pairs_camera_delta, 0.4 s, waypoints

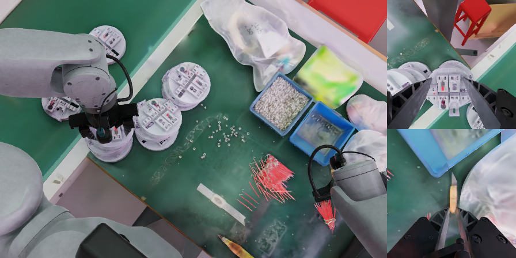R 353 140 941, 22 12 97, 93 -33 -17, 11. L -188 10 894, 2 48 88, -98 20 -9, 60. Camera 965, 0 -19 -98

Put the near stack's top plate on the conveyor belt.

R: position x=+0 y=+6 z=-36 grip=-11 | L: grip=-59
